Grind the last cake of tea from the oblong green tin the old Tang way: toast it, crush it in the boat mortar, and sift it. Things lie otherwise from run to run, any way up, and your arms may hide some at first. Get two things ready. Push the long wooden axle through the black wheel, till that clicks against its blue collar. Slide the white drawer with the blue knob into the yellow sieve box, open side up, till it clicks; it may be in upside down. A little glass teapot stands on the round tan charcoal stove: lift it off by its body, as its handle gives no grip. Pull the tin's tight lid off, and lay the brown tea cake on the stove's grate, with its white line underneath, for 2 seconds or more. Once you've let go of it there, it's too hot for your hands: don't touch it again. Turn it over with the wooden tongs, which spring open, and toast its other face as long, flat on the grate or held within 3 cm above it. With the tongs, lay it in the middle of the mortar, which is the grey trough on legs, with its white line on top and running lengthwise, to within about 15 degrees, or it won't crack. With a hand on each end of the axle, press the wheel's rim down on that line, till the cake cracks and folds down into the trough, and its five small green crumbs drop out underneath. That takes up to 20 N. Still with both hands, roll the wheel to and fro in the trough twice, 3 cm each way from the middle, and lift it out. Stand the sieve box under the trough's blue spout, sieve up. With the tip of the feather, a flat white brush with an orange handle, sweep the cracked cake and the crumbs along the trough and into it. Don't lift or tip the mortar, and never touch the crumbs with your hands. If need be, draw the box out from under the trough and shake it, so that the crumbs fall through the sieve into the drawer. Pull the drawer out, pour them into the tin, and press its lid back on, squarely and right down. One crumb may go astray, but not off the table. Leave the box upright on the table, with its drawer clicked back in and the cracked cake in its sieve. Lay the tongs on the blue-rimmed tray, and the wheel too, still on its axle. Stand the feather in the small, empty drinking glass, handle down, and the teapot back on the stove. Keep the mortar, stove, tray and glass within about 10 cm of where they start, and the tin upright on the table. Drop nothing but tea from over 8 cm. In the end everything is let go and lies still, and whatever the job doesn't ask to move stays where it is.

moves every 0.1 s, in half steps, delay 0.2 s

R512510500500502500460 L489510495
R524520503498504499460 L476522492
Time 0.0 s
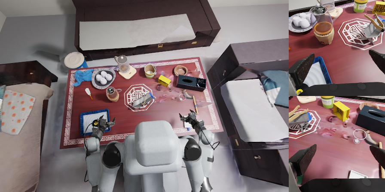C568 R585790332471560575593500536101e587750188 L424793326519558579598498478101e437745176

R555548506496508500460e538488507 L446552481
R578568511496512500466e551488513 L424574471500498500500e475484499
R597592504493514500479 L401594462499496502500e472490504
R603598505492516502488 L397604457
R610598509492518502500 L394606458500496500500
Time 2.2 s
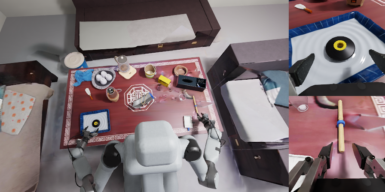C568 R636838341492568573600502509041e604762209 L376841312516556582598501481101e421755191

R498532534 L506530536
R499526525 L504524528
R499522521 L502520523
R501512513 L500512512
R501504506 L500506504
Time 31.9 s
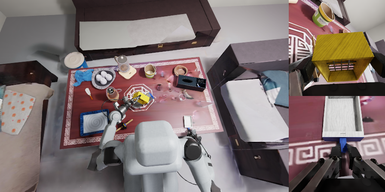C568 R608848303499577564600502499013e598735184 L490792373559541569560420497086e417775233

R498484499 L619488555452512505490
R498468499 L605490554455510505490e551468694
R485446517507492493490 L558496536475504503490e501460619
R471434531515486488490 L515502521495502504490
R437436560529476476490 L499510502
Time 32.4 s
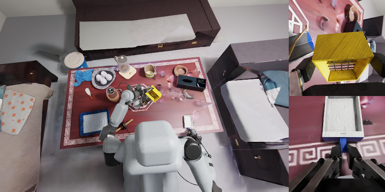C568 R608844303499577564600501500013e599733183 L517790383562567541563426525086e428778278

R415446579540468466490 L501506498e465480511
R394452590543464468490 Le458474514
R399452590542464467490 L496504502
R402454590543464465490
R403454591544464464490
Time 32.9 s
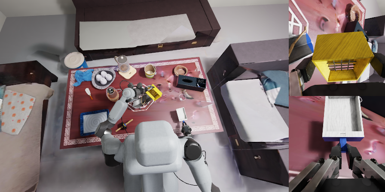C568 R591830319497555584593471522013e598737185 L517790385561568540564427525086e422772284

R403454591544464464490 Le481486507
R403454591543464465490 Le476482508
R420460580533472473490
R434466567523480482490
R454474544513490491490
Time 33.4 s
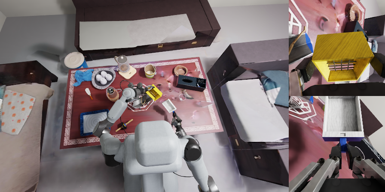C568 R567819340481524595569434530013e598752195 L517790385562568540564427525086e419770285

R470482529
R485490512 Le488490504
R494492506 Le488490504
hold
hold
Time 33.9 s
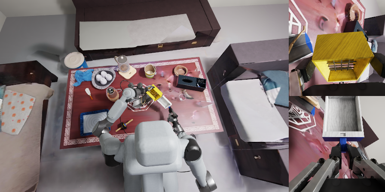C568 R559815348476517595563428529013e598759201 L517790385562568540564427525086e418769286

hold
R496498507
R490496513
R486492515
R484490514503500502490
R486492510
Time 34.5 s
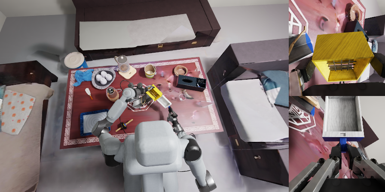C568 R558815350476518595563428529013e598760202 L517791385562568540564427525086e417769286

R489494510
R490494508
R489494510
R491494506
R496496502
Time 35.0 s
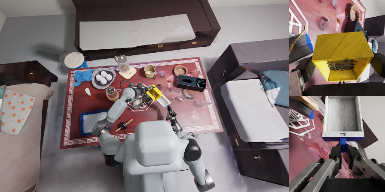C568 R555813352476516596563428528013e597762203 L517791385562568540564427525086e417769286

hold
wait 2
R486492510
R476486520
R457472535
R446464544
